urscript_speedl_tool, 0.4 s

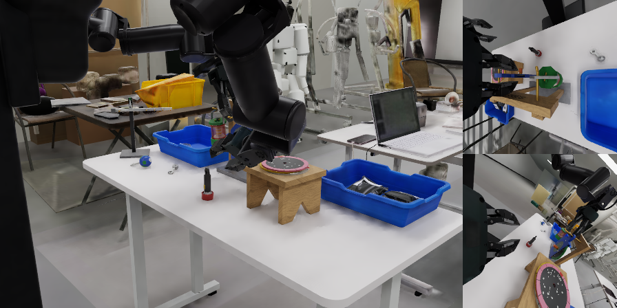R -25 357 1116, -42 45 79, 76 65 4, 41. L 9 317 1415, 26 91 -32, 77 0 64, 30. Camera 540, 0 30 96, 100 1 0

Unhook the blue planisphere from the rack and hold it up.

speedl(in_tool([0.000, 0.000, 0.000, 0.00, 0.00, 0.00]), a=5) # right
rq_move(156) # right
speedl(in_tool([0.000, 0.002, 0.020, 0.00, 0.00, 0.00]), a=5) # left
rq_move(182) # left
